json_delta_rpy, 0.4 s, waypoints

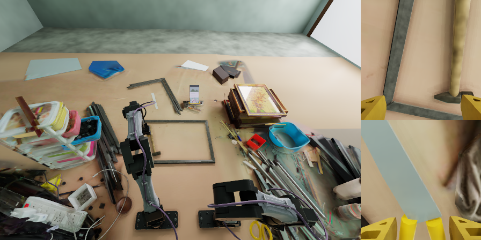R -7 -333 64, 5 -3 -100, -43 -90 1, 39. L 408 263 127, 10 4 -99, 25 -97 -1, 57. Camera -81 62 850, 65 -4 -76, -3 -100 3

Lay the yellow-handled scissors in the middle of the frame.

{"right": {"position": {"x": 0.1, "y": 0.4, "z": 8.3}, "rotation": {"roll": 0.7, "pitch": 0.4, "yaw": -0.4}, "grip": 0.00}}
